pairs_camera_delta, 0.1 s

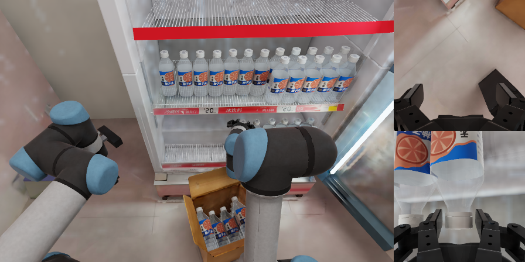R 232 -43 1038, 31 -35 88, -94 -25 24, 40. L -310 152 716, 2 68 73, 77 45 -45, 85. Camera 1216, -2 -67 -74

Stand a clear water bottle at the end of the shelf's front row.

R: position x=-4 y=-1 z=-15 rotation rx=-0.1 ry=-0.1 rz=-0.1 grip=+1
